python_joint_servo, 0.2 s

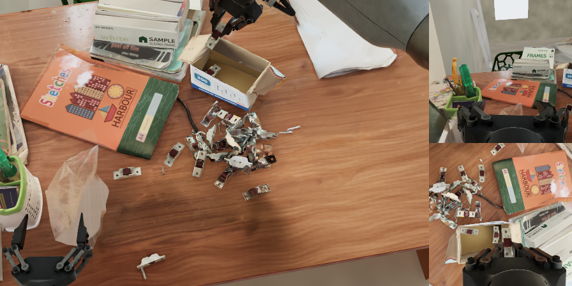R joints 37 69 -83 47 20 23 -67, 697 -98 197, 14 25 -96, 66 70 28, 17. L joints 98 -73 -35 -129 -11 17 1, 416 226 146, 95 -12 -27, -14 -99 -4, 89. Camera 117 11 1006, 41 -7 -91, -17 -98 0
right.servo_j([0.647, 1.204, -1.445, 0.828, 0.343, 0.396, -1.167])
right.gripper.move(0.017)
left.servo_j([1.713, -1.276, -0.608, -2.252, -0.185, 0.305, 0.014])
left.gripper.move(0.089)

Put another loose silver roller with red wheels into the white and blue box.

right.servo_j([0.596, 1.212, -1.458, 0.793, 0.320, 0.422, -1.115])
right.gripper.move(0.000)
